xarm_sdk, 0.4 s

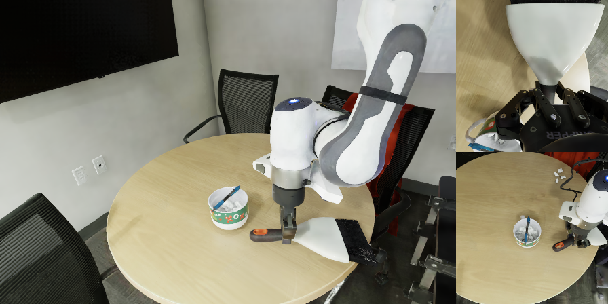R 501 131 70, 1 3 -100, -48 88 2, 37. Camera 311 581 587, 53 -69 -48, -82 -57 -10
arm.set_servo_cartesian([501.3, 130.7, 69.8, 178.6, 1.5, -151.3])
arm.set_gripper_position(361)

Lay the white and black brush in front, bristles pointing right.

arm.set_servo_cartesian([490.9, 120.3, 78.1, 179.9, 0.3, -100.9])
arm.set_gripper_position(0)
